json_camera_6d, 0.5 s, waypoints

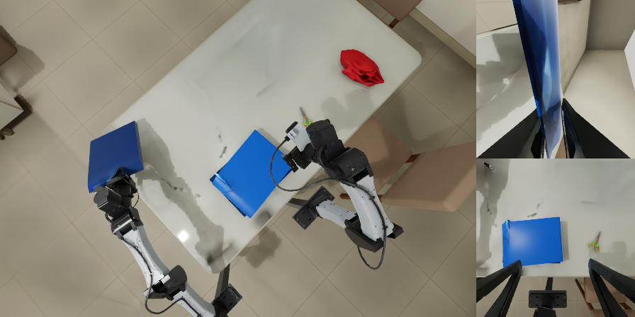R 191 -39 747, -34 -20 92, 70 -71 10, 98. L -471 55 880, -35 -70 62, -21 -59 -78, 23. Camera 1086, 0 -14 -99
{"right": {"position": [0.191, -0.039, 0.747], "rotation": [-0.629, -0.678, -0.382, 0.699, -0.707, 0.104], "gripper": 0.098}, "left": {"position": [-0.471, 0.055, 0.880], "rotation": [-0.915, 0.399, -0.060, -0.207, -0.592, -0.779], "gripper": 0.023}}

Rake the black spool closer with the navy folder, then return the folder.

{"right": {"position": [0.191, -0.039, 0.747], "rotation": [-0.629, -0.678, -0.382, 0.699, -0.707, 0.104], "gripper": 0.098}, "left": {"position": [-0.461, 0.066, 0.928], "rotation": [-0.917, 0.394, -0.060, -0.247, -0.680, -0.691], "gripper": 0.000}}
